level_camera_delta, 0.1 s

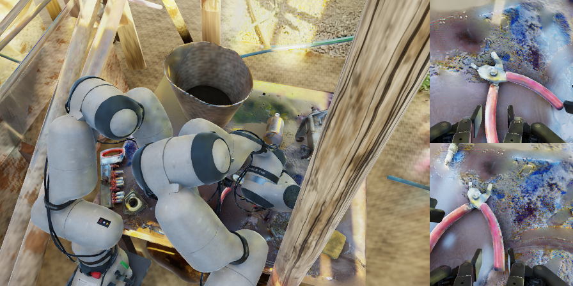R 160 1161 685, -18 85 50, 98 14 11, 39. L 43 1162 750, 45 87 21, 74 -23 -63, 38. Camera 1224, 0 77 64, 100 0 0

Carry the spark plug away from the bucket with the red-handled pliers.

R499504500500500500500 L500505501500500500501
